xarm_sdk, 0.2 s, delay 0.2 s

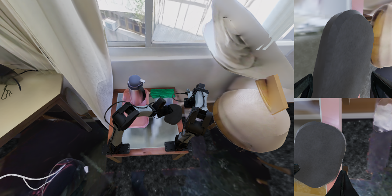R 278 -323 107, 19 15 -97, -1 -99 -15, 0. L 261 -183 41, 19 -68 -71, 0 -72 69, 81. Camera -194 12 984, 54 -3 -84, -5 -100 0
right.set_servo_cartesian([277.5, -323.0, 107.4, -171.2, -10.6, -2.1])
right.set_gripper_position(0)
left.set_servo_cartesian([260.5, -183.4, 40.8, 135.5, -7.9, 8.0])
left.set_gripper_position(697)

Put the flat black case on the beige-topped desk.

right.set_servo_cartesian([283.7, -327.7, 73.3, -168.2, -9.6, -0.5])
left.set_servo_cartesian([253.0, -209.7, 44.6, 136.1, -5.2, 5.2])
left.set_gripper_position(692)
